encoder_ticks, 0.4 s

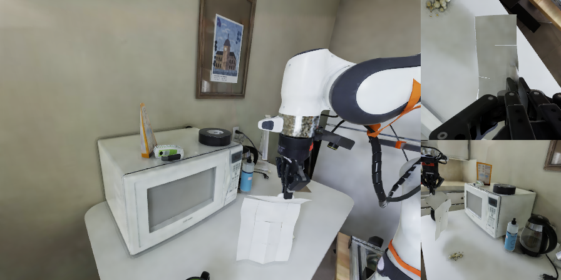R joints 14 -41 3 -158 0 114 -25, 294 82 309, -5 -4 -100, -65 76 0, 9. Camera 226 544 580, 56 -77 -31, -80 -60 6
2205,1584,2083,247,2049,3351,1761,9

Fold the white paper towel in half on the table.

2201,1584,2089,249,2052,3348,1759,0
